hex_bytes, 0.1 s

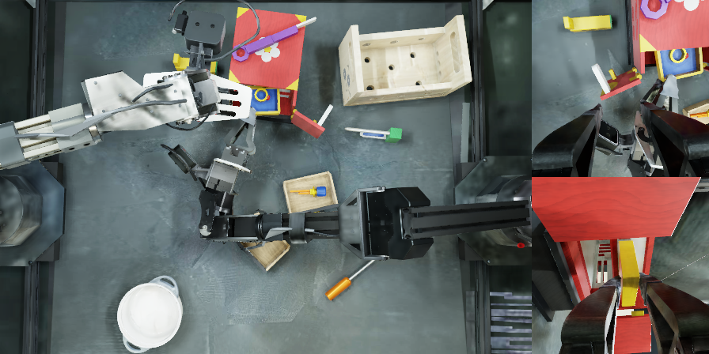R -13 845 163, 29 -3 96, 0 -100 -3, 14. L -85 752 168, 2 97 23, 99 1 -13, 36. Camera 952, 2 100 7, 100 -2 0

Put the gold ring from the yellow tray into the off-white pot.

800800800800800800FFF818892841801836800670
